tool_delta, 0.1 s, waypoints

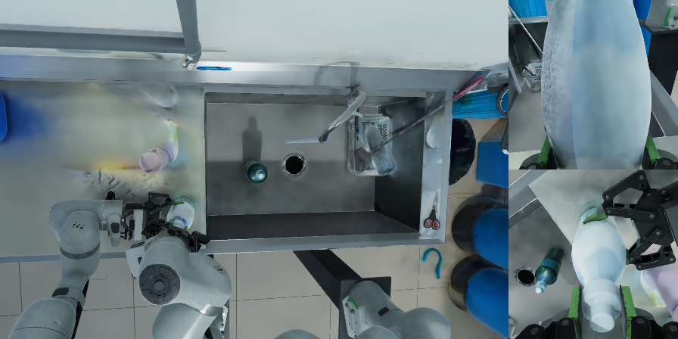R -76 907 -236, 0 100 1, -86 0 51, 35. L -76 1054 -236, 97 22 -8, -9 0 -100, 70. Camera 1506, 14 99 -9, 99 -14 0

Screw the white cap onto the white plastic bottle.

R500503509501502585465 L500500502500500500460
